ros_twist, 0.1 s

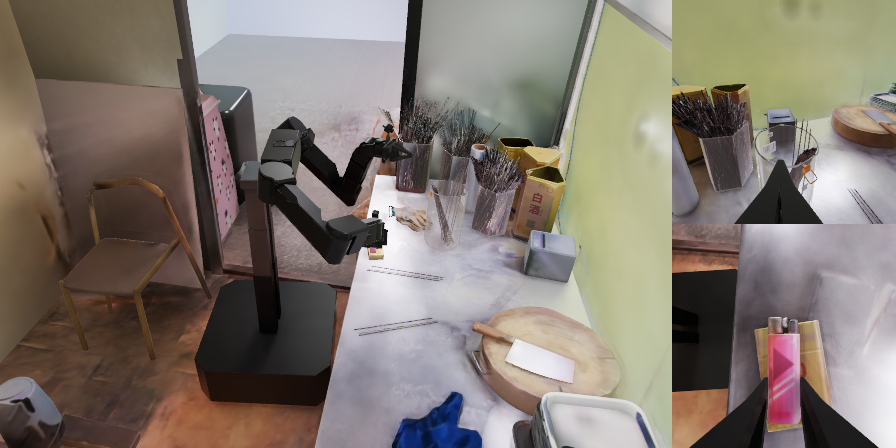R 466 -147 41, 3 49 -87, 100 -6 0, 24. L 589 29 345, 91 -42 1, -42 -91 0, 0. Base. Camera 407 -1717 1214, -5 82 -56, 100 5 0

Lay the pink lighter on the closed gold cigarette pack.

right_twist: {linear: {x: 0.006, y: 0.017, z: 0.002}, angular: {x: 0.01, y: 0.00, z: 0.05}}
right_gripper: {position: 0.040}
left_twist: {linear: {x: 0.000, y: 0.000, z: 0.000}, angular: {x: 0.00, y: 0.00, z: 0.00}}
left_gripper: {position: 0.000}
cmd_vel: {linear: {x: 0.000, y: 0.000}, angular: {z: 0.00}}
